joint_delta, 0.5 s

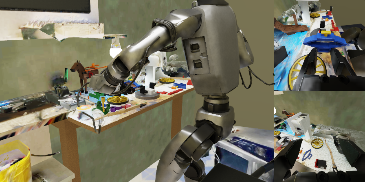R joints 13 -15 -72 -40 25 47 79, 164 -276 203, 90 36 -26, 37 -93 -3, 82. L joints -32 64 -56 37 -57 -40 -73, 219 145 53, 3 -93 -35, -100 -4 1, 28. Camera -363 749 302, 64 -71 -29, -74 -67 0

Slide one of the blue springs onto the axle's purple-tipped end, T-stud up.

R500500500500500500500501 L492487492511523504510472
